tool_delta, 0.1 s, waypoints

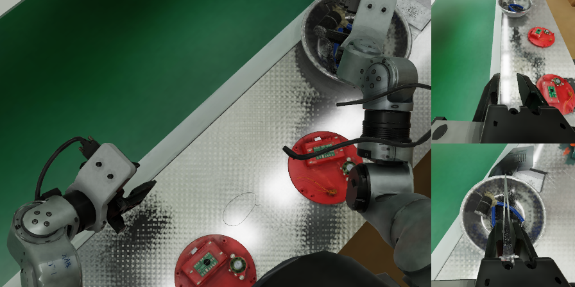R 238 663 403, 24 71 66, 94 0 -34, 10. L -103 613 157, 57 63 54, 69 0 -73, 29. Camera 729, 0 95 32, 100 0 0

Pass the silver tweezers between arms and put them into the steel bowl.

R502498503498501501490 L499498496501501498499
